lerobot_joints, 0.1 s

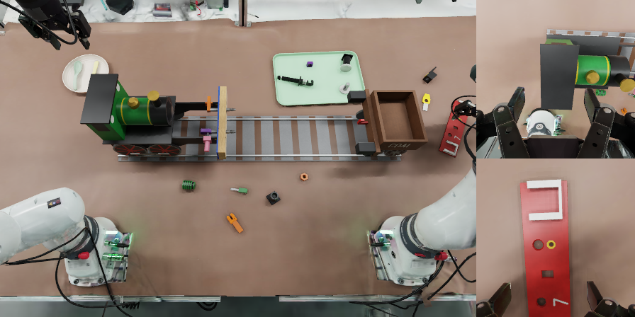R joints 7 30 -43 -128 42 145 -38, 422 -856 46, 2 2 -100, -48 -88 -2, 86. L joints 24 -23 -28 -114 -10 95 -3, 445 457 456, -1 1 -100, 3 -100 -1, 70. Camera -92 21 1039, 35 1 -94, 0 -100 -1
{"right_j1.pos": 6.5, "right_j2.pos": 30.3, "right_j3.pos": -42.9, "right_j4.pos": -128.3, "right_j5.pos": 42.2, "right_j6.pos": 145.0, "right_j7.pos": -38.1, "right_grip.pos": 100, "left_j1.pos": 24.1, "left_j2.pos": -23.1, "left_j3.pos": -28.4, "left_j4.pos": -114.2, "left_j5.pos": -9.7, "left_j6.pos": 94.8, "left_j7.pos": -2.5, "left_grip.pos": 82}

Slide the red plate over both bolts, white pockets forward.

{"right_j1.pos": 6.1, "right_j2.pos": 31.1, "right_j3.pos": -42.5, "right_j4.pos": -127.4, "right_j5.pos": 42.7, "right_j6.pos": 145.0, "right_j7.pos": -38.1, "right_grip.pos": 100, "left_j1.pos": 24.1, "left_j2.pos": -23.1, "left_j3.pos": -28.4, "left_j4.pos": -114.2, "left_j5.pos": -9.7, "left_j6.pos": 94.8, "left_j7.pos": -2.5, "left_grip.pos": 81}
